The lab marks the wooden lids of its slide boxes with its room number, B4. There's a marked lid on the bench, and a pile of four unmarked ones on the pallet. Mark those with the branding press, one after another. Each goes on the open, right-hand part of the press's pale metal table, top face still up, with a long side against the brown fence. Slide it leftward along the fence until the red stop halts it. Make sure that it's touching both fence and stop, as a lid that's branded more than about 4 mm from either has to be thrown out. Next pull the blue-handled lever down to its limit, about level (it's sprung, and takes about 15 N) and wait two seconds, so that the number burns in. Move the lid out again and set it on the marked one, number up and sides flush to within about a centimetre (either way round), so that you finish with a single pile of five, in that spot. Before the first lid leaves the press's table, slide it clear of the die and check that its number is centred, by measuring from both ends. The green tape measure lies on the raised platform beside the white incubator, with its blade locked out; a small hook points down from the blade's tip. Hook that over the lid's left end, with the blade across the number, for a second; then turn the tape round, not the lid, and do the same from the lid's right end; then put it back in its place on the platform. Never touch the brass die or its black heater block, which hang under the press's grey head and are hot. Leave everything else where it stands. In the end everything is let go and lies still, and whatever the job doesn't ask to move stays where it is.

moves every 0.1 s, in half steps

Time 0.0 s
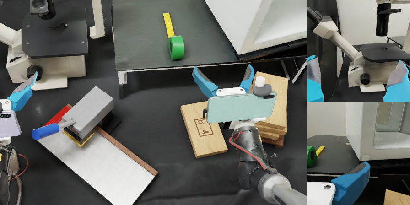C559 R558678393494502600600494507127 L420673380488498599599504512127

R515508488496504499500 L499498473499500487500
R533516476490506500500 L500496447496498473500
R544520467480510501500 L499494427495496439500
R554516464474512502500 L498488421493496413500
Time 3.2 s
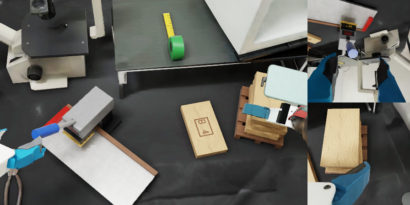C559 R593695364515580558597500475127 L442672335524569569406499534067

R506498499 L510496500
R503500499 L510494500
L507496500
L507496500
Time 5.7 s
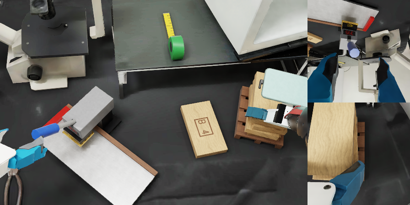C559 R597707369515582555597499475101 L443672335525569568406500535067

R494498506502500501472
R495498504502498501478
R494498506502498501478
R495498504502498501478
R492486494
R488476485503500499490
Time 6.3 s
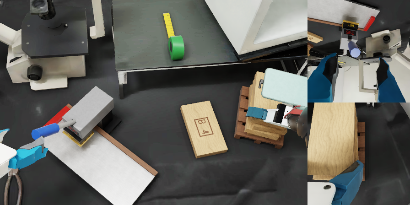C559 R596707369515582555597499475098 L443672335526568568406500535067

R480464469 L508512513502510501491
R472452459 L518524524502520501491
R453446451507498500490 L526534530502528501487
R437442447510494500490 L526538532502530501490
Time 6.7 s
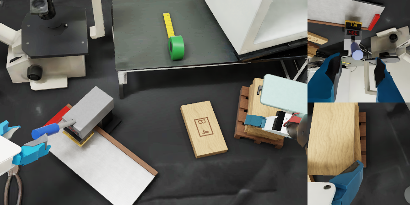C559 R592704360514584552597499475098 L446675338533568565411500545053

R413446443510482500490 L528540531502530501487
R396452437510472500490 L528540531500530500491
R381464436510460500490 L518526520500520500495
R375472439510450500490 L509510508502510501500
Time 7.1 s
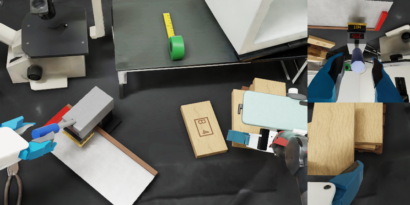C559 R576700347506584554599499490098 L450681343542568560418501557044

R368480445510440500490
R362484447509436501490
R359490451511432502490
R358492452509430504490
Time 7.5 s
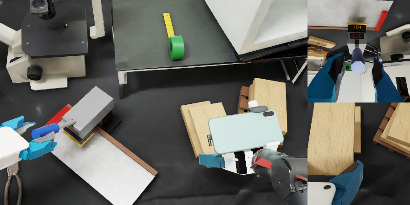C559 R556702337487584552597499525098 L450681343543568560419500558044

R357498454509430504490
R355500457511432505490
R354506462510438507490
R354510469510442507490
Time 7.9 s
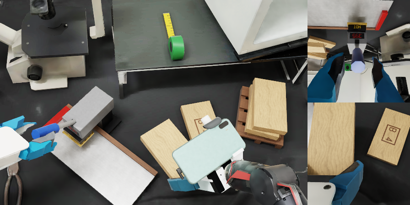C559 R534706327468584543580499560098 L450681343543568560419500558044

R356520477509450508490
R356526480509458508490
R366534491509472508490
R375538500509484508490
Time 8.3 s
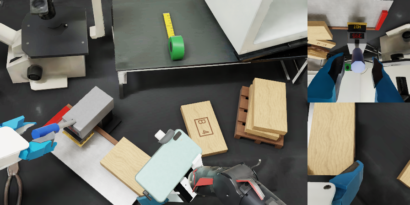C559 R514714322458584534563500578098 L450681343543568560419500558044

R402536513508496510490
R425530524509500511490
R447522529509502508490
R458516530509502508490
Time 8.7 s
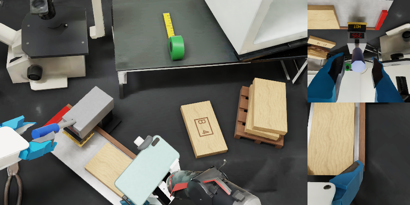C559 R504723323458584534562499578098 L450681343543568560419500558044

R465500522508502510490
R475494515507500507490
R489490517506500506490
R496490527504502505490
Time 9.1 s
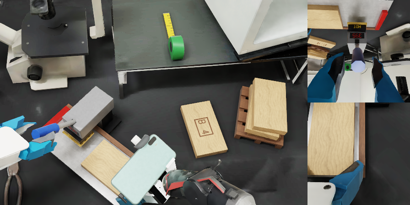C559 R502724325456583535562500578098 L450681343543568560419500558044

R500492532504502505490
R505492539504506505490
R504492537505506503490
R504494534506504502490
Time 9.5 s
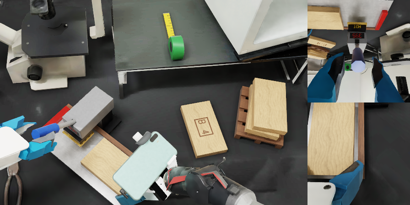C559 R502723326455583534563503577098 L450681343543568560419500558044

R505496532509502501490
R505496532509502501490
R505496532509504501490
R506496531509504501490
